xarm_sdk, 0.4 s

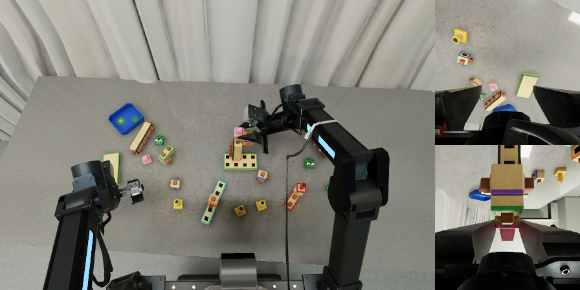R 446 -34 206, 4 85 -53, -100 5 0, 31. L 248 323 203, 32 8 -94, -28 96 -1, 80. Camera 55 30 936, 43 1 -90, -1 -100 -2
right.set_servo_cartesian([446.2, -34.0, 205.9, 179.6, 58.1, -93.0])
right.set_gripper_position(310)
left.set_servo_cartesian([248.0, 322.8, 202.5, -179.3, 19.3, -163.4])
left.set_gripper_position(810)

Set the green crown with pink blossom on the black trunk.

right.set_servo_cartesian([442.9, -33.2, 192.5, 178.8, 58.1, -92.7])
right.set_gripper_position(0)
left.set_servo_cartesian([244.8, 333.6, 203.8, -181.0, 18.2, -163.1])
left.set_gripper_position(826)
